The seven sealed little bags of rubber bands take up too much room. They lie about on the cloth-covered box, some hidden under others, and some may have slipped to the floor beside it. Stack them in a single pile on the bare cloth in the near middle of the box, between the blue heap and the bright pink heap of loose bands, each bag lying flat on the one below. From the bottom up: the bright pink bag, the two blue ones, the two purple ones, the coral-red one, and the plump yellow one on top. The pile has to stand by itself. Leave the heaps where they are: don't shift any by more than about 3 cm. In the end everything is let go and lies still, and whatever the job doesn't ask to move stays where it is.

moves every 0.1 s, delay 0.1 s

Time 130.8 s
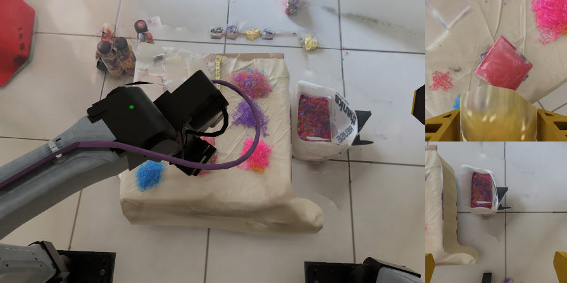C573 R591609301505589545600498492093 L491645294516596521578501437052

L507502499
L506500498
L506497498
L505495497
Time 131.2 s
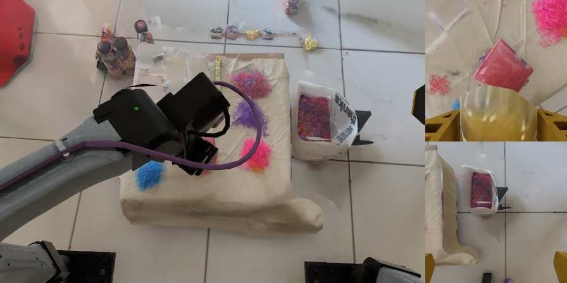C573 R591609301505589545600498492093 L491647295517596521578501437052

L504495496
L503495496
L503495496
L503495496
L503495496
L503495496
L503495496
L502495497
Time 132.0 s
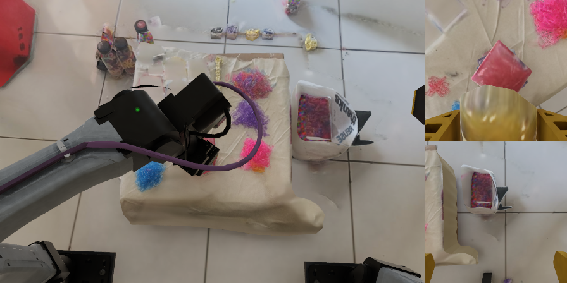C573 R591609301505589545600498492093 L492647294517596521577500436052

L501495498
L500495499
L500495499
L500494499
L500494499
L500494499
L500494499
L500494499
L500494499
L500494499
L500494499
L500494499
L500495500
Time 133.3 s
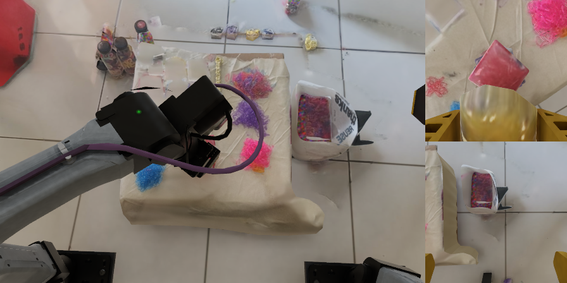C573 R591609301505589545600498492093 L492647294518596522577500436052

L500497500
hold
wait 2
L504510505
L508518509
